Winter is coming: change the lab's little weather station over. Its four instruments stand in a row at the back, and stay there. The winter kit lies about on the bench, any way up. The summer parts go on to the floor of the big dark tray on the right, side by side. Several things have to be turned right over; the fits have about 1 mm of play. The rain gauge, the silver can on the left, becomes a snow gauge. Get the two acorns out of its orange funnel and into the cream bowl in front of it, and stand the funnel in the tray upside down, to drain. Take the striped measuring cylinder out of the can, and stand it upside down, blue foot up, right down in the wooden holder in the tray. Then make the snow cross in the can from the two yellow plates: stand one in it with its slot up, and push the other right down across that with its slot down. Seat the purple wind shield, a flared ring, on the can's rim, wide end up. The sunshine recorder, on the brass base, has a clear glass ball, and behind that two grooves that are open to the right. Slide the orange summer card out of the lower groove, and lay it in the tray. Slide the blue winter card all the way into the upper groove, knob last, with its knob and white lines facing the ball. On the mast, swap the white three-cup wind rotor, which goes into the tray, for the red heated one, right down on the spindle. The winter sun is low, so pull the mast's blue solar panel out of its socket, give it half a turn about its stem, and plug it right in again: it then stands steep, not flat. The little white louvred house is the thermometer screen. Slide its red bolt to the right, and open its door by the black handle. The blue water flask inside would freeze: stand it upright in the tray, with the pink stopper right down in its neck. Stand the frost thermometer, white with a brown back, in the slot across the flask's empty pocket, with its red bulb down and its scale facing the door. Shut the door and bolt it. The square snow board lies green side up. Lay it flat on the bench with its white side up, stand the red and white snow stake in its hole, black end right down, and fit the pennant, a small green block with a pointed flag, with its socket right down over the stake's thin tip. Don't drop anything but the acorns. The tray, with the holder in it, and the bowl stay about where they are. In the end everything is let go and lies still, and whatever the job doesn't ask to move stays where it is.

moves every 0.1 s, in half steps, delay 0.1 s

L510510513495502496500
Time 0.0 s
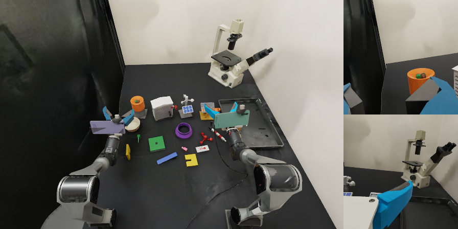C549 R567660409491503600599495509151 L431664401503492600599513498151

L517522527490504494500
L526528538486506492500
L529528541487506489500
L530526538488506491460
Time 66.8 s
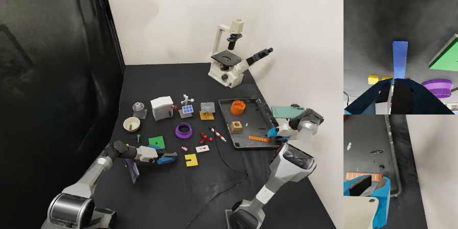C549 R647703376506593536598501480026 L488705345558577526458500591048

hold
hold
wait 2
L509512504
L518520508
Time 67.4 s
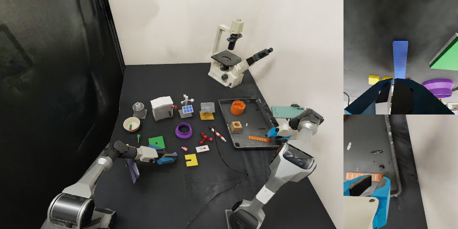C549 R647703376506593536598501480026 L488705345558577526459500591048

L519524510
L517524509
L513522507
L512520505
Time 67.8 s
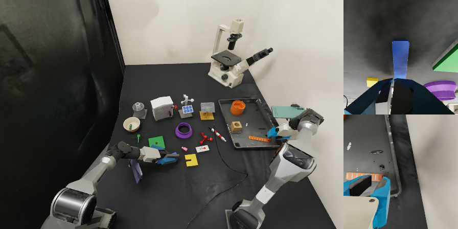C549 R647703376506593536598501480026 L491708346558577526459499591048

L510516506
L510516506
L509516504
L509516504
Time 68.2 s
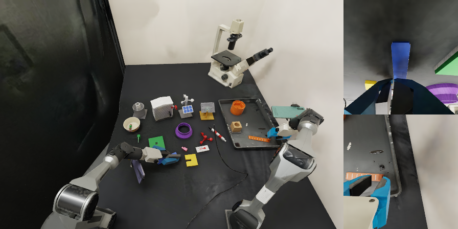C549 R647703376506593536598501480026 L493711347558577527459499591048

L505510502
L503506501
L500504500
L500504500
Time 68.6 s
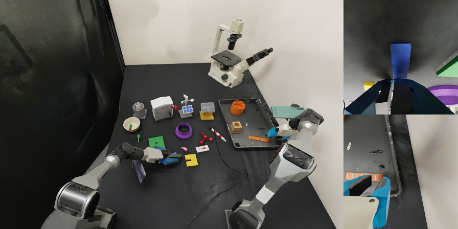C549 R647703376506593536598501480026 L494712348558577527459499591048

L500504500
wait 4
L500502500498500501492
L500500500501500502492
L500490500500500500485
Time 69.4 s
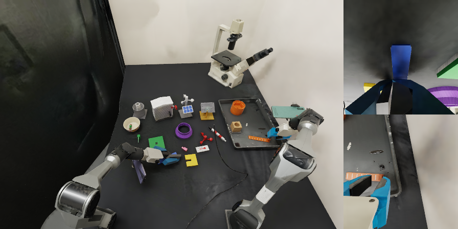C549 R647703376506593536598501480026 L494713347558577526459500591043

L498480501500500500485
L498472501500500500485
L499462503503500501485
L498454501502500499486
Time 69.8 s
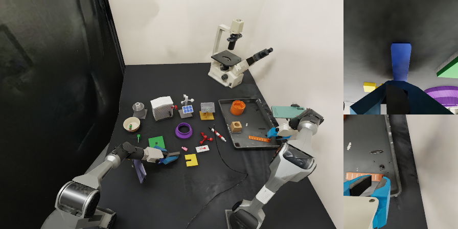C549 R647703376506593536598501480026 L494712348557578526459500591023

L498450501502500499487
L497462499502500499492
L496474500502500499492
L496482500501500502492
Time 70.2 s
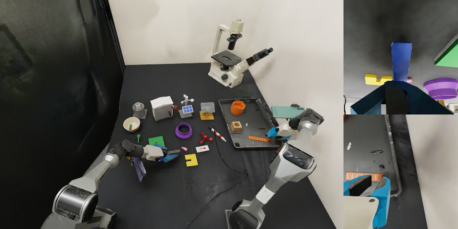C549 R647703376506593536598501480026 L494707348558577526459500591021

L497484502
L497484502
L498486501
L500486500
